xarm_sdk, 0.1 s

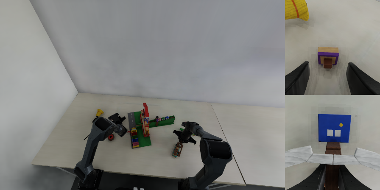R 283 -299 50, -1 1 -100, -43 -90 0, 16. L 416 266 36, 65 57 -50, 66 -75 -1, 50. Camera -93 -7 906, 69 4 -72, 10 -99 3
right.set_servo_cartesian([283.4, -298.8, 50.1, -179.9, 0.5, -25.2])
right.set_gripper_position(136)
left.set_servo_cartesian([415.9, 265.9, 35.9, -179.2, -59.9, 40.7])
left.set_gripper_position(428)

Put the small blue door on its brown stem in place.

right.set_servo_cartesian([285.1, -294.8, 45.2, -179.9, -0.3, -24.9])
right.set_gripper_position(0)
left.set_servo_cartesian([415.9, 266.0, 35.9, -179.3, -59.9, 40.9])
left.set_gripper_position(433)
